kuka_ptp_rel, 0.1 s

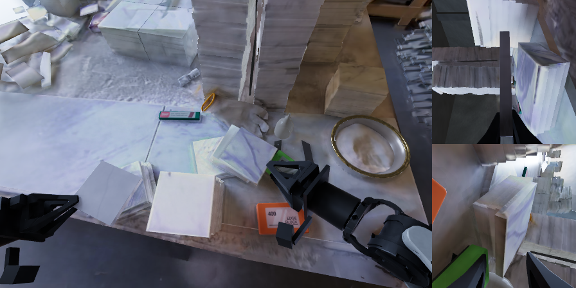R joints 1 -39 36 99 63 13 5, 502 -71 59, 61 71 -35, 22 28 94, 38. L joints -15 58 -23 -87 -72 -39 -44, 413 315 76, 46 -88 -9, -5 8 -100, 11. Camera 349 8 448, 47 10 -88, 7 -99 -7

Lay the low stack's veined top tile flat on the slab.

R: PTP_REL {A1 -0.61, A2 0.66, A3 0.50, A4 -0.55, A5 0.21, A6 0.10, A7 0.18}
R: GRIP(39.1)
L: PTP_REL {A1 0.89, A2 0.21, A3 -1.70, A4 0.37, A5 0.16, A6 0.58, A7 -0.24}
L: GRIP(0.0)
